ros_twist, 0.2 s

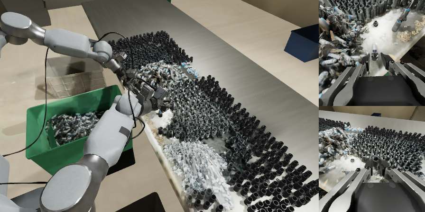R 766 69 108, 77 28 -57, 35 -94 0, 20. L 684 292 24, 45 -36 -82, -62 -79 0, 32. Camera 447 -501 765, 29 63 -72, 91 -42 0

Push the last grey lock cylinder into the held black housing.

right_twist: {linear: {x: -0.056, y: 0.111, z: 0.036}, angular: {x: -0.01, y: 0.00, z: 0.22}}
right_gripper: {position: 0.000}
left_twist: {linear: {x: 0.003, y: -0.011, z: -0.025}, angular: {x: -0.01, y: 0.01, z: 0.02}}
left_gripper: {position: 0.032}
